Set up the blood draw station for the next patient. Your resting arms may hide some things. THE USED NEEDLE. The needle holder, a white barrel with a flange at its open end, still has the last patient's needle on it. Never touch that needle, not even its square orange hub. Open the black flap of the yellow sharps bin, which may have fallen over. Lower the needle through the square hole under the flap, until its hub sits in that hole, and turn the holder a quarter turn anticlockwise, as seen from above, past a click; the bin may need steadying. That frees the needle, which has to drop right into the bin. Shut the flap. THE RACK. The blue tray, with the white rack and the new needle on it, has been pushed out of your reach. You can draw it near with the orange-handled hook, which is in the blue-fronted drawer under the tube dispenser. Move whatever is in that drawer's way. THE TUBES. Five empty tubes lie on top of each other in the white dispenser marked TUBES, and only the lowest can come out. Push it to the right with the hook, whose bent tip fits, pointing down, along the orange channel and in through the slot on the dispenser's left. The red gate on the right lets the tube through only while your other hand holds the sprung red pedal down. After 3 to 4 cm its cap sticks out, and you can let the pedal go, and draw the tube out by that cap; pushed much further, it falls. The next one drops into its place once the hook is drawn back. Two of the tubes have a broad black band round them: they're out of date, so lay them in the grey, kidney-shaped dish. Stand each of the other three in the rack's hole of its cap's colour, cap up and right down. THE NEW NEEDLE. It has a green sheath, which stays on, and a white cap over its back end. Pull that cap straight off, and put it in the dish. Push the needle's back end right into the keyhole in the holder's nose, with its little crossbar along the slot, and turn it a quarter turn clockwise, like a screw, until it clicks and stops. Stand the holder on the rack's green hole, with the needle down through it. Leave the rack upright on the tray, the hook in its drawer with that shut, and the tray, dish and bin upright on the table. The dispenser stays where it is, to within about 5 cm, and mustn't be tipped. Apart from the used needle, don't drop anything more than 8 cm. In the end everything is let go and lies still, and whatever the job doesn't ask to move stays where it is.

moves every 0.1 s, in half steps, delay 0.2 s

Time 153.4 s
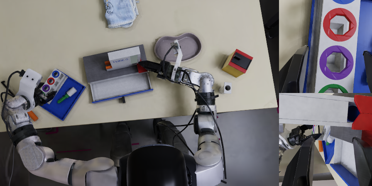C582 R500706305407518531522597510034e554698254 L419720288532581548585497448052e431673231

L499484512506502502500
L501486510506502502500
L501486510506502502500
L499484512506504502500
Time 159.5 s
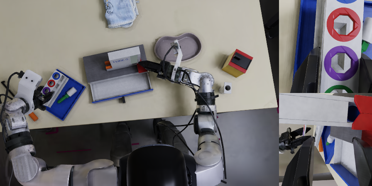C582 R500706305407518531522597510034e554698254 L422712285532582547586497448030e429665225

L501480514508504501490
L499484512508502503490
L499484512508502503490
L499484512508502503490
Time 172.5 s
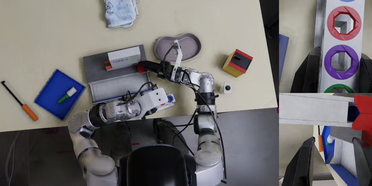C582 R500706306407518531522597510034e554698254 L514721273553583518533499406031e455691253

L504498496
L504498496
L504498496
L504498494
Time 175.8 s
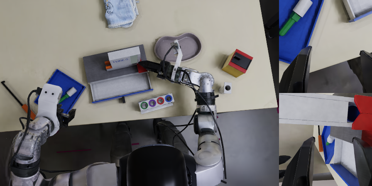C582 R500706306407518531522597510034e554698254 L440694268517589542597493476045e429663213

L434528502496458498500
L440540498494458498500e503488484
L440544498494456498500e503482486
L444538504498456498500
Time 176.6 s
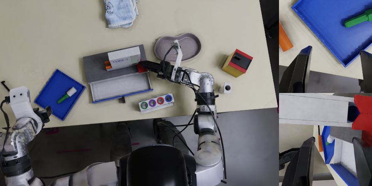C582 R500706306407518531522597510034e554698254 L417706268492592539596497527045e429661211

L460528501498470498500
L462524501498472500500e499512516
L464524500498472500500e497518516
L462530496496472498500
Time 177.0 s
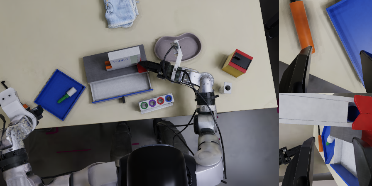C582 R500706306407518531522597510034e554698254 L408711268483592536588498547045e429661214

L475528484492482497500
L476518492496484500500
L480512499498486500500e499522512
L478510501500484500500e499530512
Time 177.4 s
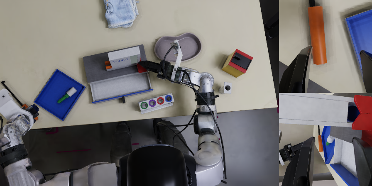C582 R500706306407518531522597510034e554698254 L403716267480593531582499557045e429664217

L478514493496486502500
L477512486492488503500
L480510493496490502500
L480510493496490502500e501522512
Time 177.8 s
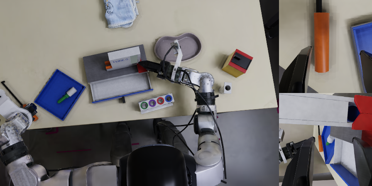C582 R500706306407518531522597510034e554698254 L401717268478593530577498563045e429667219

L482508493498490502500e501526510
L486502493498494502500
L488494495
L494494500
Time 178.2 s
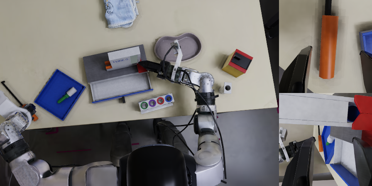C582 R500706306407518531522597510034e554698254 L399720268477593527574499567045e429671221

L496494502
L498494502
L498494504
L498492504
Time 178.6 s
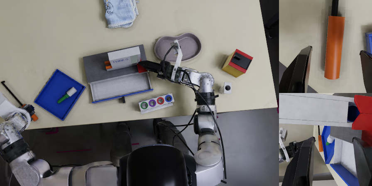C582 R500706306407518531522597510034e554698254 L398720267475593526573500568045e429671221

L498494502
L498496500
L498496502
L498494502
L498494502
L498496502
L498496502
L498496502
L498496500
L498496500
L498496500
L498494502
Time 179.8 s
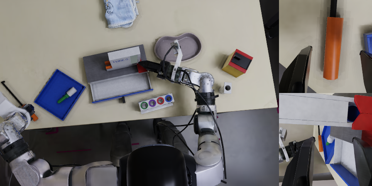C582 R500706306407518531522597510034e554698254 L398719267476593526573500568045e429671221

L498494502
L498494502
L498494502
L496494502
L498494502
L498494502
L496502506502498500488
L493510508502498500488
L489522507500498500493
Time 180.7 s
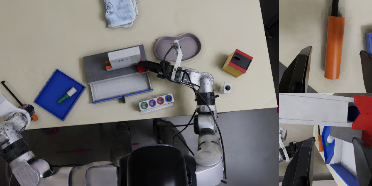C582 R500706306407518531522597510034e554698254 L398719267476593526573500568040e429671222

L488530505
L486530505
L488528501
L488522499
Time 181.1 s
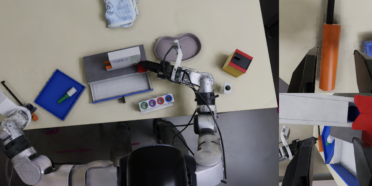C582 R500706306407518531522597510034e554698254 L397724270476593527573499568033e430673224

L492512499
L492510501
L492512501500498502500
L492514503
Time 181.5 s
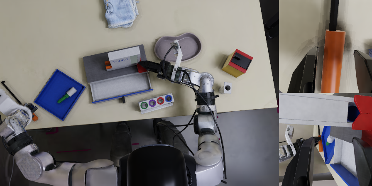C582 R500706306407518531522597510034e554698254 L396727270476594526573500569033e430674226

L492514503
L492508501
L494506496
L499506492
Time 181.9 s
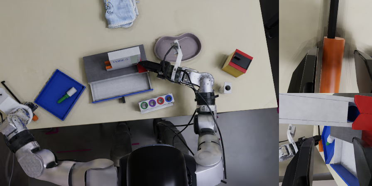C582 R500706306407518531522597510034e554698254 L395728271475593527572499569033e431675228

L501506492
L501506492
L500506494
L501506492
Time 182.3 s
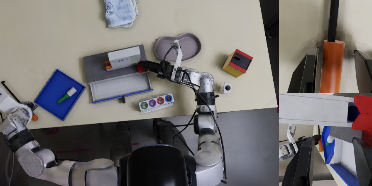C582 R500706306407518531522597510034e554698254 L395728272475593527572499569033e431675228

L501506492
L501506492
L501504492498500500467
L501500492498500500467
L501500492498500500482
L501502492496498500483
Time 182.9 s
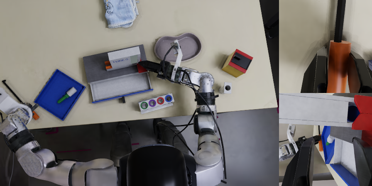C582 R500706306407518531522597510034e554698254 L395728271474593527572500569018e431675228

L500502494498500498483
L500502494
L500486494
L500468496
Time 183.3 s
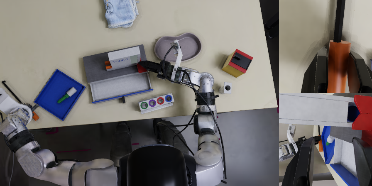C582 R500706306407518531522597510034e554698254 L395728271474593527572500569018e431675228

L500448500500504502490
L502436506504506504490
L509444515505518508490
L515458519507526511490
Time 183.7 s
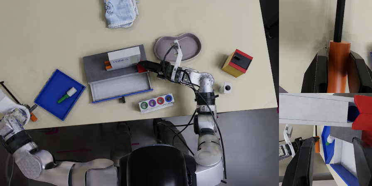C582 R500706306407518531522597510034e554698254 L395724270474593525573502569018e430672227

L518466525509536515490
L520470529511540517490
L520468533513542521490
L518468533513542521490
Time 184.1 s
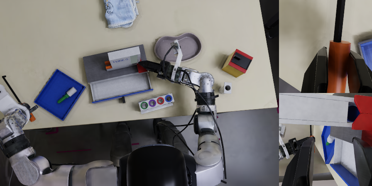C582 R500706306407518531522597510034e554698254 L398718272474591532584505553018e429669222

L518466537513544521490
L518466537513544521490
L518468535513542521490
L520468533513542521490
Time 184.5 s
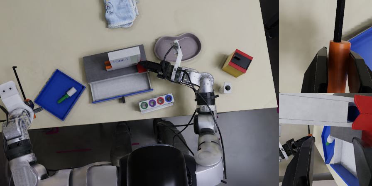C582 R500706306407518531522597510034e554698254 L401716275474588541593512534018e429666219

L520466535513544521490
L518466535513544523490
L518466535513544521490
L520468533513544521490
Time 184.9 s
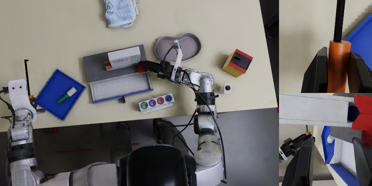C582 R500706306407518531522597510034e554698254 L405713278476583550597521511018e429664216

L520468533513544521490
L522468534511544521490
L522468532511544521490
L522470530511544523490
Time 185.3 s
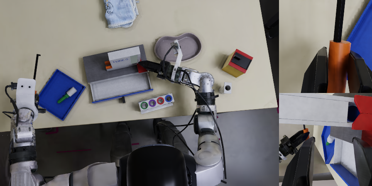C582 R500706306407518531522597510034e554698254 L408710282482578560594532488018e429663215

L522474528511544521490
L524474528509546521490
L524476526509546521490
L521480521507542520490
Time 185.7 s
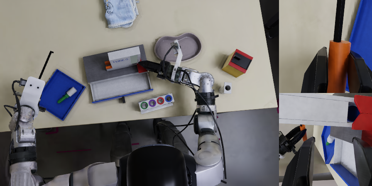C582 R500706306407518531522597510034e554698254 L412707287489573567584543466018e429662214

L523478522507542520490
L523480522507544520490
L521482519507544520490
L521484517505542520490
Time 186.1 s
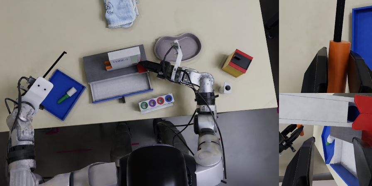C582 R500706306407518531522597510034e554698254 L417703291501569572564555447018e429661216

L521488515503542520490
L519490513503542520490e499522520
L517494511503542518490e499528520
L518500507501540520490
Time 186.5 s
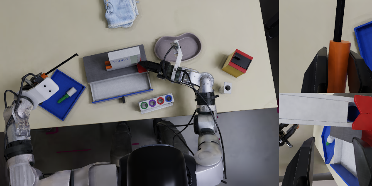C582 R500706306407518531522597510034e554698254 L421699296511566575545564437018e429662220

L520500507501536518490
L520506505499532516490
L524512504499520510490
L528518502497510508490
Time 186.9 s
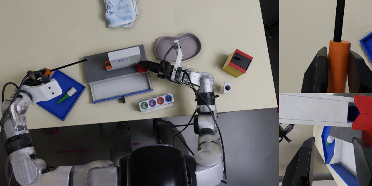C582 R500706306407518531522597510034e554698254 L425698299521565573522569431018e429666224

L532518502
L528510508
L522508505
L512502505
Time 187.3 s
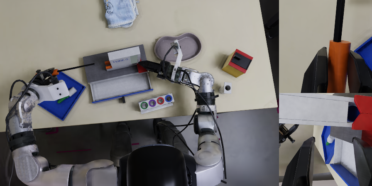C582 R500706306407518531522597510034e554698254 L430702299523567570514569429018e429668225

L510504503
L510502503
L514502503
L514504503
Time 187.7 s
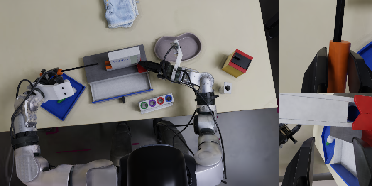C582 R500706306407518531522597510034e554698254 L432704300523567570514569429018e429668224

L514506503
L510504503
L506500502
hold
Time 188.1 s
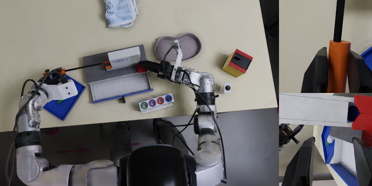C582 R500706306407518531522597510034e554698254 L435705300523567571514569429018e429669224

L502494502
L502492502
L502492502
L500492502
L500492502
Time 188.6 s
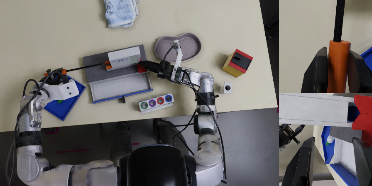C582 R500706306407518531522597510034e554698254 L435706300523568570514569429018e429669224

L500492502
L500492502
L500492502
L500492502
L500494502
L500494502
L500496500
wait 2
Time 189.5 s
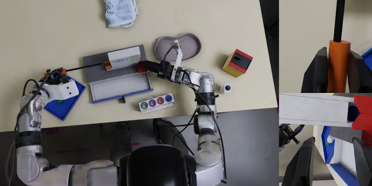C582 R500706306407518531522597510034e554698254 L435705300523567571514570430018e429669224

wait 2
R498516496 L504504502
R498532494502498500500 L510508503
R498546494 L514514503500502498490
R498548494 L516520503
R500538494498498496500 L512518503
R502526496 L510518503
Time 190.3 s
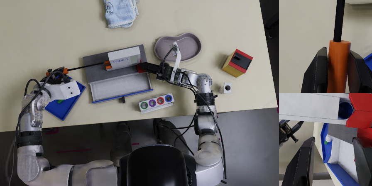C582 R499710305406515530520597512034e554698254 L437706301524566571515570430018e429670224

R502518498 L512520503
R502512500 L510516503
R502512500 L508516501
R502512500 L506518500
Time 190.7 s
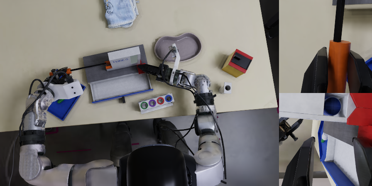C582 R499711304406515529519597512034e555698254 L439708301524566571515570430018e430672225

R502512500 L506518500
R502512500 L506520500
R504512500 L504518500
R504512500 L504518500
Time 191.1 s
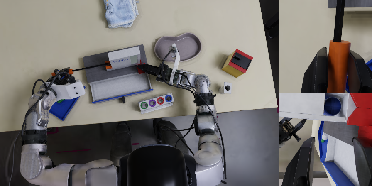C582 R499711304406515529519597512034e555698254 L439710301524566571514570430018e430673225

R502510500 L502512500
R502510500 L500510500
R502510500 L500506500
R502510500 L500506500
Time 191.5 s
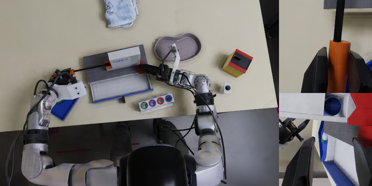C582 R499711304406515529519597512034e555698254 L440712301524566571514570430018e430674225

R502510500 L502504500
R502510500 L502506500
R502510500 L504504500
R502510500 L502504500
R502510500 L502504500
R502510500 L502504500
R502510500 L502504500
R502510500 L502506500
R502510500 L502506498
R502510500 L502504498
R502510500 L502504498
R502510500 L502504498
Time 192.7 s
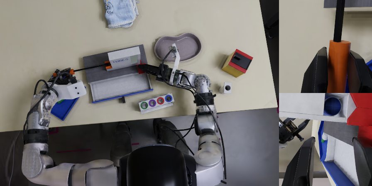C582 R499711304406515529519597512034e555698254 L440712302524566571514570430018e430674225

R502510500 L502504498
R502510500 L502504498
R502510500
R502510500 L498504500
R502510500 L498504500
R502510500
R502510500
R502510500
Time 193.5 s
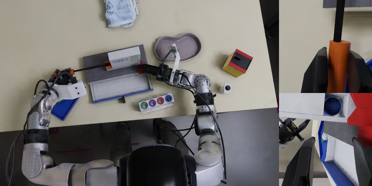C582 R499711304406515529519597512034e555698254 L440712302524566571514570430018e430674225

R502510500
R502510500
R502510500 L510500501
R502508500 L518500503
R502508500 L526500504
R502508500 L528500506
R502508500 L532498506
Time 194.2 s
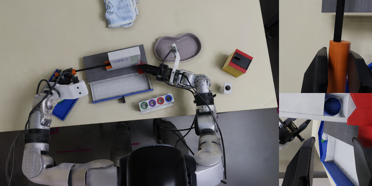C582 R499712304406515529519597512034e555698254 L442712302524567570514569429018e430674226

R504508500 L532500508
R502508500 L534500508
R502510500 L534498508
R504510500 L522498503
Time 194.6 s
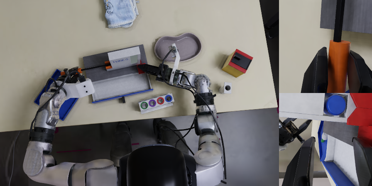C582 R499712304406516529520597512034e555698254 L448713303524567570515569429018e431675227

R502508500 L520498503
R502508500 L520500503
R502508500 L522498503
R502508500 L514498503
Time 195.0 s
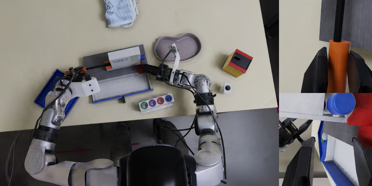C582 R499712304406515529520597512034e555698254 L451713304524567570515569429018e431676228

R504508500 L514498503
R504508500 L516498503
R502508500 L520498503
R502508500 L520498503
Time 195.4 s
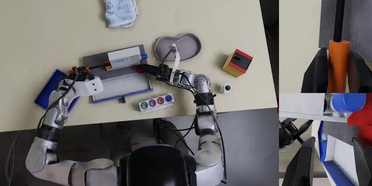C582 R499712304406515529520597512034e555698254 L453713304524567570515569429018e431677229

R502508500 L514498503
R502508500 L508498503
R504508500 L504498502
R504508500
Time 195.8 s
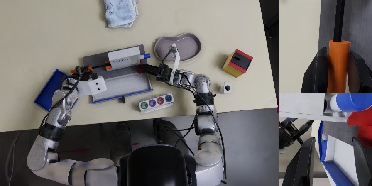C582 R499712304406516529520597512034e555698254 L455713305524567570515569429018e432678229

R502508500
R502508500
R504510500
R502510500
R510490503498504500500 L490498497
R516470507496508502500 L478498495
R535470520493518510500 L462498492
R548472529495524518500 L452500491
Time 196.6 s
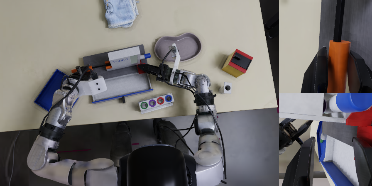C582 R500711305406518530522597511034e555698254 L455712305524567571514570430018e432678229

R537484522497518516500 L466498494
R530492526497518514500 L466498494
R524498528497516514500 L460498491
R519500523497514512500 L466498494
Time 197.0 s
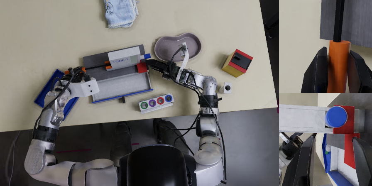C582 R506709309410514541517598505034e556699252 L449713303524567571513570430018e431676227

R505500518498508506500 L468498494
R493494514 L470498494
R487496511 L468498492
R489498509 L474498494
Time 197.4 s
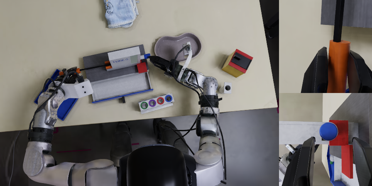C582 R508710312412511546513599501034e556699253 L443713302524566571513570430018e430675226

R488498507 L482496495
R486496507 L488498497
R488494505 L492498497
R490494505 L494498498
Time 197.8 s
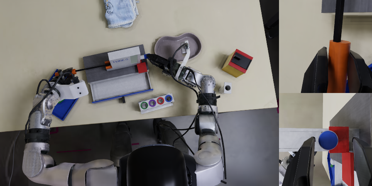C582 R507710313412511546513599501034e555698254 L441713302524566571513570430018e430674226

R492496503 L496498498
R490496503 L496498498
R490494503 L496498498
R492494503 L496498498
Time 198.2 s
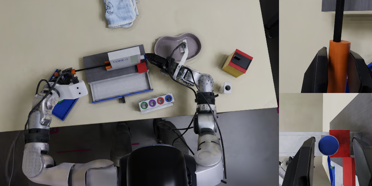C582 R505710314412511546513599501034e554698255 L441713302524567571513570430018e430674226

R496494502 L496498498
R498494502 L496498498
R498492502 L496498498
R498492502
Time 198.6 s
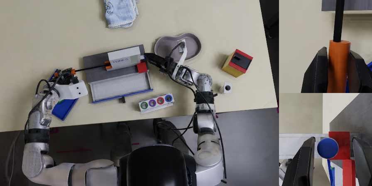C582 R504710314412511546513599501034e553698255 L440713302524567571513570430018e430674226

R498492500
R498492500
R498492500
R498492500
